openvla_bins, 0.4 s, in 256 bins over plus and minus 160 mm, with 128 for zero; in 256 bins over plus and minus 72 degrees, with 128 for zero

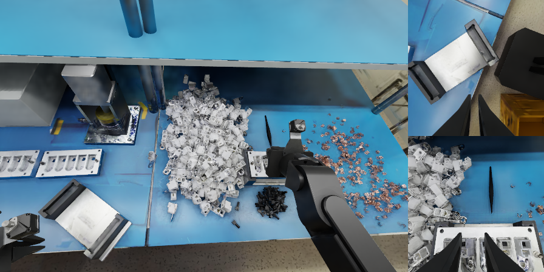R 194 46 523, -7 -23 97, 100 4 8, 27. L -306 199 343, 24 37 90, 41 80 -44, 9. Camera 553, 8 -50 -86

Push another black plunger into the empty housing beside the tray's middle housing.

129 128 128 128 129 128 71 128 128 128 128 128 128 23
